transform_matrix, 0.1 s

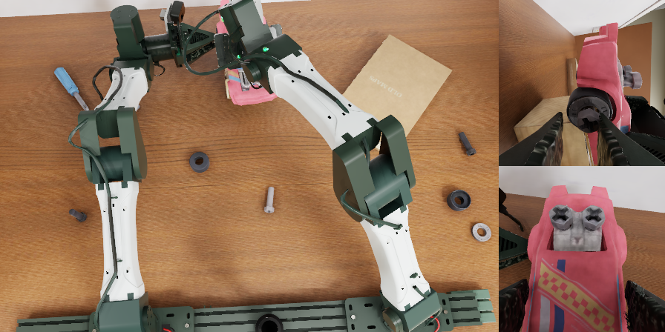R 557 16 144, 70 9 -71, 13 -99 1, 87. L 605 97 90, 13 -99 -3, -18 -5 98, 33. Camera 16 28 886, 33 -1 -94, -5 -100 -1
right matrix: 0.700 0.128 0.703 0.557 0.094 -0.992 0.087 0.016 0.708 0.005 -0.706 0.144; gripper: 0.087
left matrix: 0.976 -0.175 0.132 0.605 0.125 -0.049 -0.991 0.097 0.180 0.983 -0.026 0.090; gripper: 0.033

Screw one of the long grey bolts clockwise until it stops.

right matrix: 0.711 0.131 0.691 0.556 0.103 -0.991 0.082 0.016 0.696 0.013 -0.718 0.140; gripper: 0.074
left matrix: 0.974 -0.184 0.131 0.605 0.124 -0.050 -0.991 0.097 0.189 0.982 -0.025 0.097; gripper: 0.034
